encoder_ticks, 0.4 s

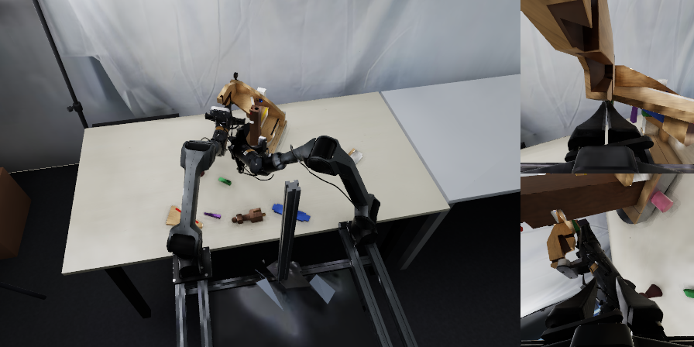R joints 57 121 -72 60 -37 65, 396 96 149, 88 36 -31, -37 10 -92, 30. L joints -20 140 -85 1 -57 0, 600 78 156, 93 -35 12, -35 -94 -3, 0. Camera -560 166 1146, 62 -12 -78, -18 -98 0
2693,3426,1231,2733,1628,2787,30,1825,3641,1086,2056,1397,2045,0

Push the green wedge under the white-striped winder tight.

2693,3426,1231,2733,1628,2787,30,1820,3647,1068,2058,1410,2043,0
